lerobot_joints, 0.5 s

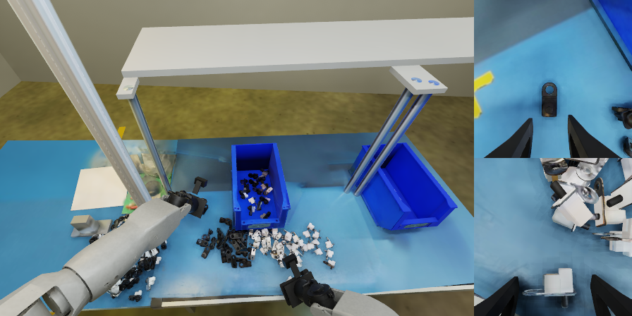R joints -5 -43 60 98 -56 -30 -29, 374 -125 15, 43 20 -88, 43 -90 1, 62. L joints 28 38 -55 -73 52 37 -5, 643 208 78, 48 -21 -85, -41 -91 -1, 30. Torso joints -30. Base. Camera 158 61 909, 66 0 -75, 0 -100 0
{"right_j1.pos": -5.5, "right_j2.pos": -43.2, "right_j3.pos": 60.1, "right_j4.pos": 98.0, "right_j5.pos": -55.9, "right_j6.pos": -29.5, "right_j7.pos": -29.2, "right_grip.pos": 69, "left_j1.pos": 28.4, "left_j2.pos": 37.5, "left_j3.pos": -55.3, "left_j4.pos": -73.1, "left_j5.pos": 52.3, "left_j6.pos": 36.9, "left_j7.pos": -5.1, "left_grip.pos": 34, "t1.pos": -30.0, "forward.pos": 0.0, "left.pos": 0.0, "turn_left.pos": 0.0}

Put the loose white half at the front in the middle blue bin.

{"right_j1.pos": -5.5, "right_j2.pos": -43.2, "right_j3.pos": 60.1, "right_j4.pos": 98.0, "right_j5.pos": -55.9, "right_j6.pos": -29.5, "right_j7.pos": -29.2, "right_grip.pos": 69, "left_j1.pos": 28.8, "left_j2.pos": 37.5, "left_j3.pos": -55.5, "left_j4.pos": -72.5, "left_j5.pos": 52.3, "left_j6.pos": 37.2, "left_j7.pos": -5.0, "left_grip.pos": 35, "t1.pos": -30.0, "forward.pos": 0.0, "left.pos": 0.0, "turn_left.pos": 0.0}
